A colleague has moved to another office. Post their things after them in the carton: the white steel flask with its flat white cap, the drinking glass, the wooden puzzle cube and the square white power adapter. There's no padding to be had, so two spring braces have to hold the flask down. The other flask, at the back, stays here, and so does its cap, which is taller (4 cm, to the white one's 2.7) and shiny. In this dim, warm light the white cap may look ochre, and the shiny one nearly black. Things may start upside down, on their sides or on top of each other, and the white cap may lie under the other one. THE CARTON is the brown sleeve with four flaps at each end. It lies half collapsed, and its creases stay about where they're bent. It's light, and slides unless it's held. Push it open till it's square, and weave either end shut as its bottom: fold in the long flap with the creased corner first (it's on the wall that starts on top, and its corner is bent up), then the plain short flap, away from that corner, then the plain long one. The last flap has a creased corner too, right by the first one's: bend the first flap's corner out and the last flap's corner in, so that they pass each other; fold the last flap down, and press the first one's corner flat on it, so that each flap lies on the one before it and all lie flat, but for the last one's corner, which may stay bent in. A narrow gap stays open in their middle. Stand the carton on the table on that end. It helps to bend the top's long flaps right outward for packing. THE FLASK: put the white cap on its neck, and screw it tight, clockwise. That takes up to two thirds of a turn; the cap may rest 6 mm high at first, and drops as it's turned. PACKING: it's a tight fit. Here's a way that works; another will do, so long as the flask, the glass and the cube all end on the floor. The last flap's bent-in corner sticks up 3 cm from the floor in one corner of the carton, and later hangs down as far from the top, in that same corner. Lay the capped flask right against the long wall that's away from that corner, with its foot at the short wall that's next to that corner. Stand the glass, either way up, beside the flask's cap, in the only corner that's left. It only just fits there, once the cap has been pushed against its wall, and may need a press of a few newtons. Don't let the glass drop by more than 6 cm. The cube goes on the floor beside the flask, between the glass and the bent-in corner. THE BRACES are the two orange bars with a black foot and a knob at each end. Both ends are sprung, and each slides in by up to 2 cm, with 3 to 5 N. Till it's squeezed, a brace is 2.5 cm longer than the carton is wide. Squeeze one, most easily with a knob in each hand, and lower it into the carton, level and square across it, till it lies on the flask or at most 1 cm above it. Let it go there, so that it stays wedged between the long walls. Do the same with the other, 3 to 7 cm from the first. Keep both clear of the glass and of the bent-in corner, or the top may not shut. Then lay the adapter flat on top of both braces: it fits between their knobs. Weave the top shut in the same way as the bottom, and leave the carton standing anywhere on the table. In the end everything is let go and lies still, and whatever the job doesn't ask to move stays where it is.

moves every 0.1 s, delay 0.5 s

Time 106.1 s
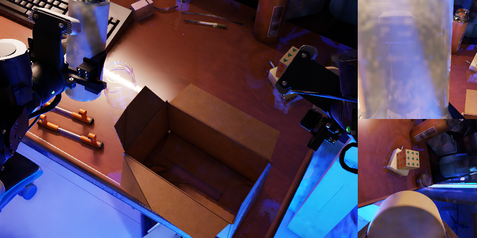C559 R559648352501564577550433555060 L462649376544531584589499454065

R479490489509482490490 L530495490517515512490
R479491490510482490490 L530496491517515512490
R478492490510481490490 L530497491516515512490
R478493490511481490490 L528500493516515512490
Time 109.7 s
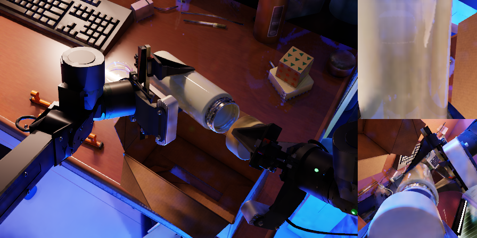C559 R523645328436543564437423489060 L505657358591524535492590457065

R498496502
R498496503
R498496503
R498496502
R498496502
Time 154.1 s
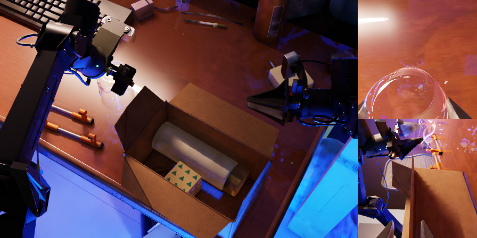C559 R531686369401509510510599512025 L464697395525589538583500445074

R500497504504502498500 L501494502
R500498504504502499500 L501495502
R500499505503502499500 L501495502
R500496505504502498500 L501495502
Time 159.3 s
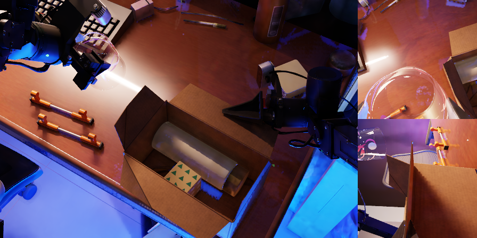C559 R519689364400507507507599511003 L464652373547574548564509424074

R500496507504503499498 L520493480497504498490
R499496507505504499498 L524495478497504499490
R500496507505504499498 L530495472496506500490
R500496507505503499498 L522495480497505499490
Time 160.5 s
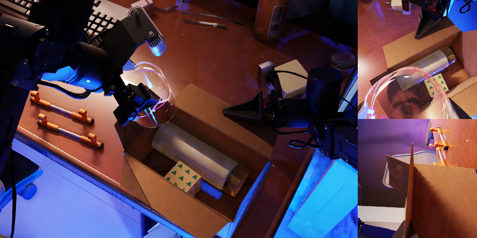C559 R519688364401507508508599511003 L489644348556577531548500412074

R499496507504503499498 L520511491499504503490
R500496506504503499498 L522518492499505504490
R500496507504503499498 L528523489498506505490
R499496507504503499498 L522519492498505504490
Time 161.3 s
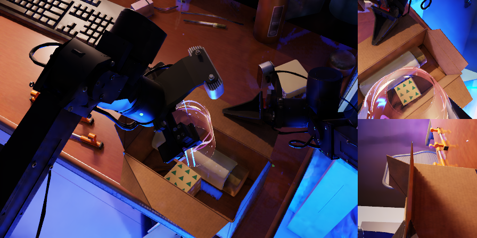C559 R519688364401507508508599511003 L506651335554583518535498407074

R499496507504503499498 L510512500501503502490
R499496507504503499498 L507511500500503502490
R500496507505503499498 L507510500500502502490
R500496507505503499498 L507510500500502502490
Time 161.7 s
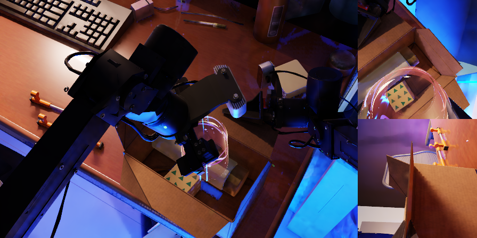C559 R519688364401507508508599511002 L511657332550585514531498405074

R499496507505503499498 L507510500500502502490
R500496507504503499498 L506510500500502503490
R500496507505503499498 L504508501
R499496507505503499498 L503505501
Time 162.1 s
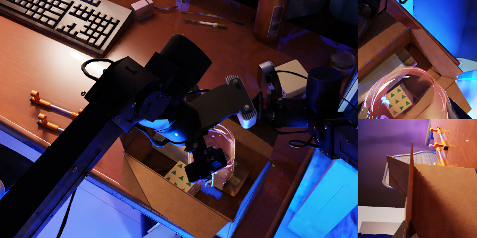C559 R519688364401507508508599511002 L514661331549586513527499404074

R500496507505503499498 L501502500
R500496507505503499498 L500503500
R500496507505503499498 L500503500
R499496506504503499498 L500503500
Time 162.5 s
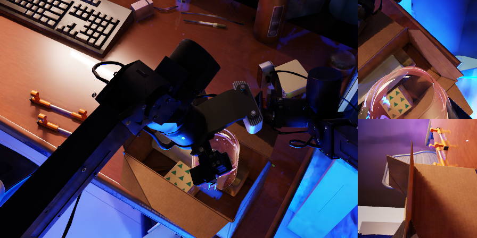C559 R519688364401507508508599511002 L516664330547587512525499403074

R500496507504503499498 L500503500
R500496506504503499498 L501503500
R499496506504503499498 L501503500
R499496505504503499498 L500503500
R500496505504503499498 L500503500
R500496505504503499498 L500504500
R500497504504502500498 L500503500
R500497504504502500498 L501503500
R500497504504502500498 L501503500
R499497504504502500498 L501503500
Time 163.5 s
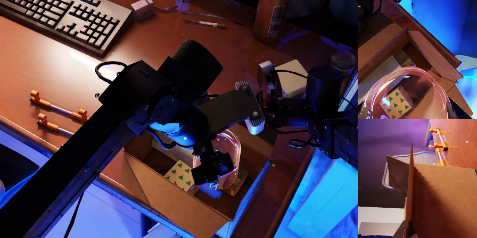C559 R519688365401507508508599511002 L517664331547588512525500403074

R499497504504502500498 L500503500
R499497504504501499498 L500504500
R499497504504501499498 L500504500
R499497503503501500498 L501503500
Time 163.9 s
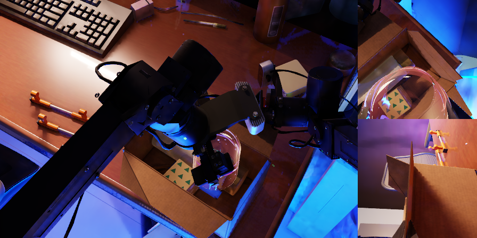C559 R519688365401507509508599511002 L516664331547588512525500403074

R499497503503501500498 L501502501
R500497503503501500498 L501502500
R499497503503501500498 L501503500
R499497503503501500498 L501503500
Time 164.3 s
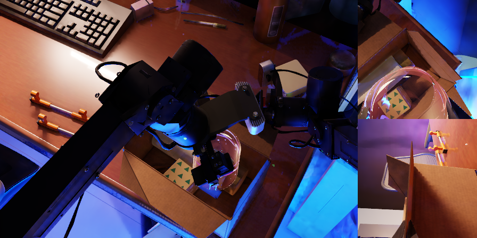C559 R519688365401507510509599512002 L516664330547588512525500403074

R499497503503501500498 L500503500
R499497503 L500503500
R499497503 L505513497499501499490
R500497502 L509523494499502497490
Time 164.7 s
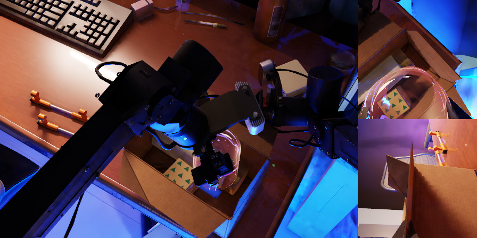C559 R519688365401508510509599512003 L516664330547588512525500403074

R500498501 L510527493499502496490
R500498501 L510523494501501496490
L508522495501500496490
L507523495
L505520496
L504517495
L503514495
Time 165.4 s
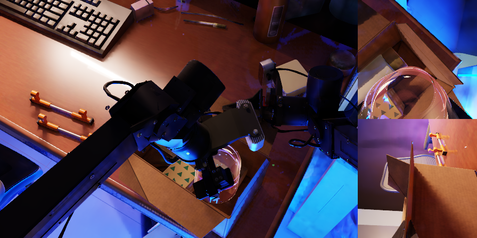C559 R519688366401508511509599513003 L518674328547588509523498403074

L502515496
L502514497
L501513497
L501511497
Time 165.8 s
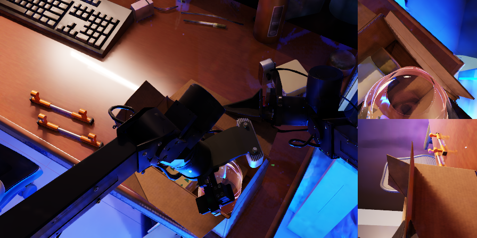C559 R519688366401508511509599513003 L519683326548587510523498403074

L501509497
L501508497
L501508497
L501509497
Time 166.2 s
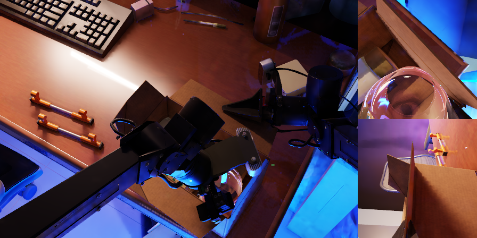C559 R519688366401508511509599514003 L519689325549586511524499403074

L502511498
L502511498
L501509497
L501506497
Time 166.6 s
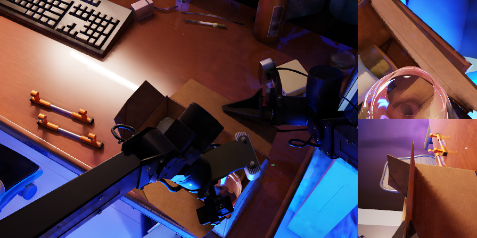C559 R519688366401507511509599514003 L519691325549586511524499403074

L501505497
L501505497
L501505497
L501505497
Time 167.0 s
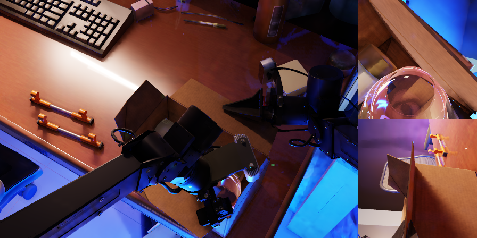C559 R519688366401507511509598515003 L519693325550586512524500403074

L501505497
L501505497
L501504497
L501504497
L501504497
L501504497
L501504497
L501504497
L500502497
L500501497
L500501497
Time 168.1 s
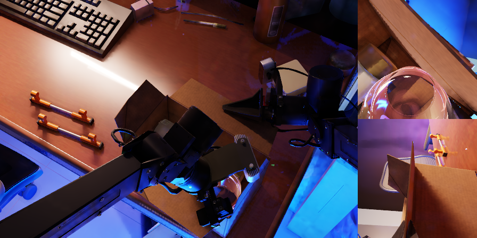C559 R519688366401507511509598515003 L519693325550586512524500403074

L500501497
L500501497
L500501497
L500501497
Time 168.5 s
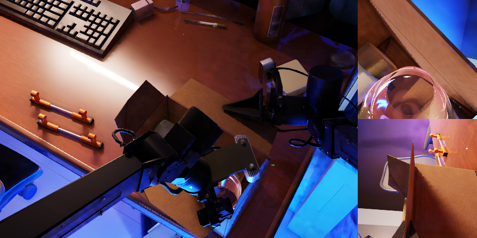C559 R519688366401507511509599515003 L520694325550586512524499403074

L500501497
L500501497
L500501497
L500501497
L500501499499501501514
L500501501499501500505
hold
L496501502
L496501503
L495500503
L495490503502499502500
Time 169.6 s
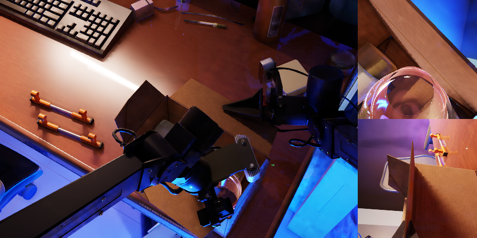C559 R519688366401507511509599515003 L520694325550586511524498403078

L495480504502499502500
L495467508502499502462
L496459514503499501462
L494474512503499502475
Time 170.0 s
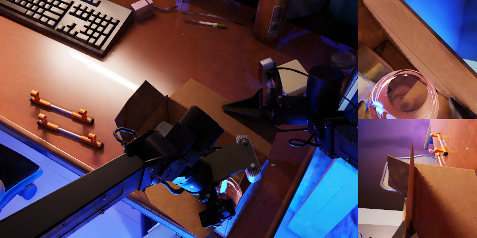C559 R519687366401507510509599514003 L521694325551585509523496403078

L491491509503498503494
L492500508503497503500
L494498510504497502500
L494497510504497502500
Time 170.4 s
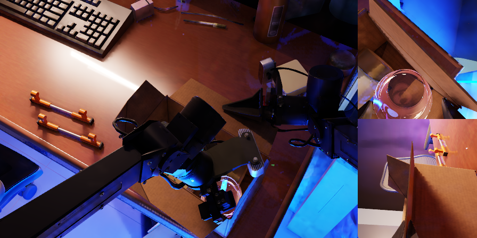C559 R519688366401507511509599514003 L521686324551585507522495403056

L494497510504497502500
L494497510504497502500
L494496510504497502500
L494496510504497502500
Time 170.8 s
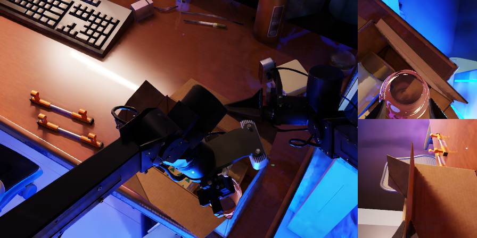C559 R519688366401507511509599514003 L521683325551586506521494402041

L495497509504498502500
L496498508503498501500
L496498508503498501500
L496498507503498501500
L496498507503498501500
L496498507503498501500
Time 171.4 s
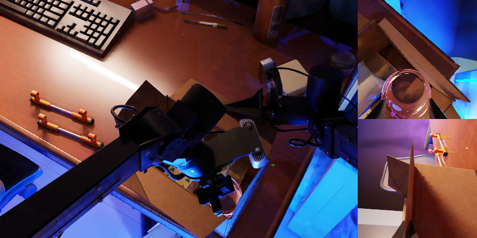C559 R519688366401507511509599514003 L521682325551586507521495402041

L496498507503498501500
L496498507503498501500
L497498506503499501500
L498498504
L500498502
L500498502
L500498502
L500498502
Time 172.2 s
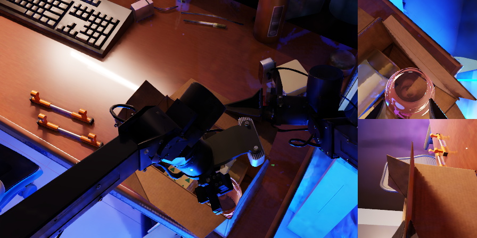C559 R519688366401507511509599514003 L520682326550586508523496403041

L500498502
L500498501
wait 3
L492495506500492500500
L484492513499484499500
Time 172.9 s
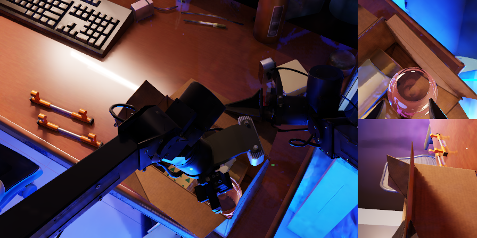C559 R519688366401507511509599514003 L520682327549587509523498403041

L477490518499478499500
L476491518498477499500
L476491517498477499500
L475490518498477499500
L474490518498477499500
L473491518498477499500
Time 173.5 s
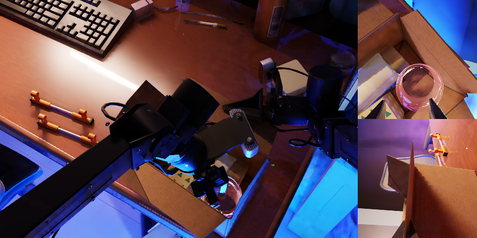C559 R519688366401507511509599514003 L516680330548586515533498406041

L472491518498477499500
L472491519498477499500
L471492519498477499500
L471492518498477499500
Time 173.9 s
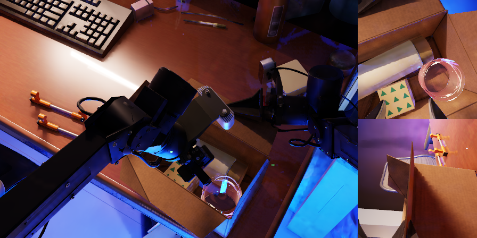C559 R519688366401507511509599514003 L507676338543586527558497419041

L470494518498477499500
L471495518498477500500
L471499518497477500500
L471501518497477500500
